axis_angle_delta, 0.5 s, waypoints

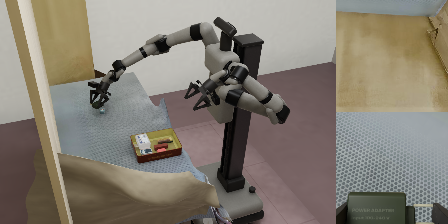R 639 -271 102, 59 40 -70, 56 -83 0, 61. L 279 261 358, 79 0 -62, -3 100 -4, 89. Camera 829 1504 1233, -28 -78 -56, -94 33 0

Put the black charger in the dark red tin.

right position: -11.2 15.0 0.4; rotation: -0.01 0.02 1.00 25.1; gripper: 2.0
left gripper: 8.9
